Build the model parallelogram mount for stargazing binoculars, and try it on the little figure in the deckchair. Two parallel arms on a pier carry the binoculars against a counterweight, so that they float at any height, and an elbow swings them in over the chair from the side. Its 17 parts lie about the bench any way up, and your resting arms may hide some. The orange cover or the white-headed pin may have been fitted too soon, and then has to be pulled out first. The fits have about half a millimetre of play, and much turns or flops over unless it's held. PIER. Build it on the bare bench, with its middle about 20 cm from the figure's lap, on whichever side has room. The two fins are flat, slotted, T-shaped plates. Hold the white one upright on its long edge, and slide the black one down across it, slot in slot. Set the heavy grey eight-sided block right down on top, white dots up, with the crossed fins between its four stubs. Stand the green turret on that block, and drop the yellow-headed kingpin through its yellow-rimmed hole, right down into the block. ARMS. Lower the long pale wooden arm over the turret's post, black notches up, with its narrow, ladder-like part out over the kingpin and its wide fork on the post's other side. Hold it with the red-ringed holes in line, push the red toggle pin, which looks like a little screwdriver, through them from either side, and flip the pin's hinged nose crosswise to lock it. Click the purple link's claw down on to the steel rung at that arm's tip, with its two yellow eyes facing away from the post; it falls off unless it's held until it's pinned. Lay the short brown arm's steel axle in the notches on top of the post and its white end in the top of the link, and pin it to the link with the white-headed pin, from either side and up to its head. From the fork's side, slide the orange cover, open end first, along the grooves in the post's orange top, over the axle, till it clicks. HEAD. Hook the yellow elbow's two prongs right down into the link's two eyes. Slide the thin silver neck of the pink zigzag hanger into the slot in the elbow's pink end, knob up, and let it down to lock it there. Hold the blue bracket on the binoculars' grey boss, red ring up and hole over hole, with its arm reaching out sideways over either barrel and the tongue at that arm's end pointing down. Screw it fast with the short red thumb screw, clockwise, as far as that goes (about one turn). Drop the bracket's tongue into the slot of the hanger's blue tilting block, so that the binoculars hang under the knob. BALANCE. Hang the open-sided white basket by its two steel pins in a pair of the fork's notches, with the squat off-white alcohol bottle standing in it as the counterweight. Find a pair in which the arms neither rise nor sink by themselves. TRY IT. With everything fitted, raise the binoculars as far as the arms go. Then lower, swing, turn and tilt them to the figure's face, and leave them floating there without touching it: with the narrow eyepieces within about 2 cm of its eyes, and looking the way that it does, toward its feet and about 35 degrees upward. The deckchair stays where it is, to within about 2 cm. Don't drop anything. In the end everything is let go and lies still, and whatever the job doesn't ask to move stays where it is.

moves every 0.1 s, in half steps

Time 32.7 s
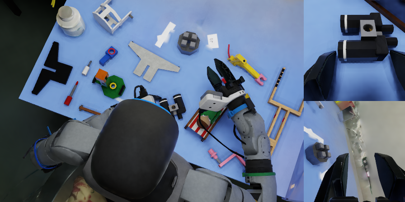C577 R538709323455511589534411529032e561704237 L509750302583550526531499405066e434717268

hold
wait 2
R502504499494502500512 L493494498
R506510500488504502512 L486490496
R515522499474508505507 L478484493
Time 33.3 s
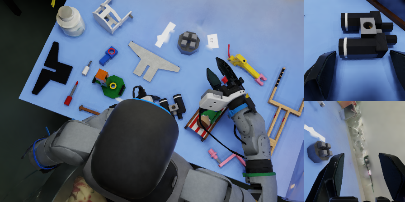C577 R539710323456515589535412532043e561704237 L507750302582551526530499405066e433716267

R520534497465510508500 L475482494
R528544497451514511500 L472478493
R533550497441516514500 L472476493
R535554497435518514500 L477478493
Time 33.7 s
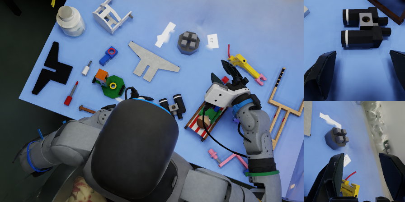C577 R543717323462538584543427552044e563702239 L502747300582551526530500405066e429712265

R537556496433518514500 L482480496
R535560492431518515500 L489486499
R537562491429518516500 L496492499
R538566489429520514500 L500496500
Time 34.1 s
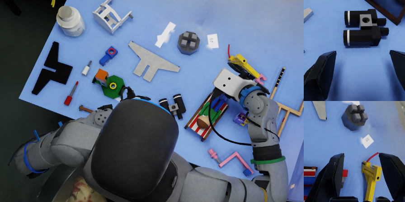C577 R549725323465565568553455571044e566699246 L501746300582550526531500405066e428710264

R540566488429520514500
R537562485434520512500
R533558486441518512500
R527548486451514511500
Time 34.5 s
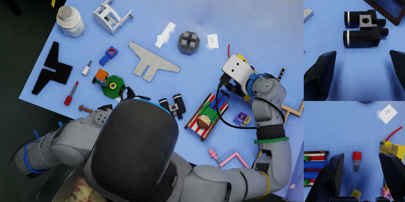C577 R554734322465583544563485576044e567695256 L501745300583550526531500405066e428710264

R526542489458512508500
R520530491470508504500
R514522493479506501500
R511512496489504499500
